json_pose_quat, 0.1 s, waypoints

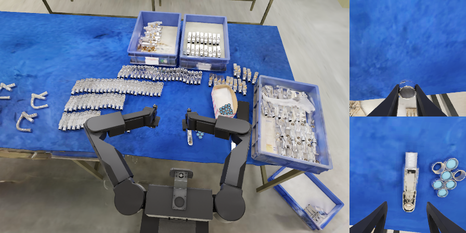R 479 -50 84, 1 0 -100, 14 -99 0, 54. L 462 194 126, 0 0 -100, -16 -99 0, 23. Camera -111 19 1220, 52 3 -86, 7 -100 1
{"right": {"position": [0.479, -0.050, 0.084], "rotation": [0.000, -0.998, -0.070, -0.007], "gripper": 0.054}, "left": {"position": [0.462, 0.194, 0.126], "rotation": [0.001, 0.997, -0.082, 0.001], "gripper": 0.023}}

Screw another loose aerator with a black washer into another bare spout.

{"right": {"position": [0.481, -0.052, 0.062], "rotation": [-0.004, -0.998, -0.056, -0.002], "gripper": 0.055}, "left": {"position": [0.463, 0.197, 0.126], "rotation": [0.004, 0.997, -0.079, 0.003], "gripper": 0.015}}
